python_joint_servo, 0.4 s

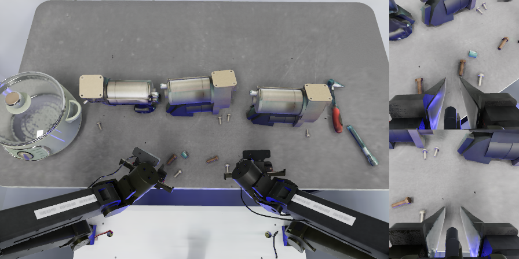R joints 52 64 20 -18 30 41, 207 -184 40, 62 0 -78, 3 -100 2, 28. L joints -56 70 21 -3 -21 -20, 199 100 45, 58 -30 -76, -49 -87 -3, 28. Camera 9 -13 861, 35 0 -94, 0 -100 0
right.servo_j([0.901, 1.113, 0.346, -0.308, 0.527, 0.709])
right.gripper.move(0.028)
left.servo_j([-0.975, 1.222, 0.371, -0.049, -0.360, -0.348])
left.gripper.move(0.028)

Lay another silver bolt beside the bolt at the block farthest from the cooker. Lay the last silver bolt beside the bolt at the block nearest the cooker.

right.servo_j([1.103, 1.257, 0.442, -0.381, 0.633, 0.963])
left.servo_j([-1.051, 1.264, 0.410, -0.055, -0.314, -0.328])
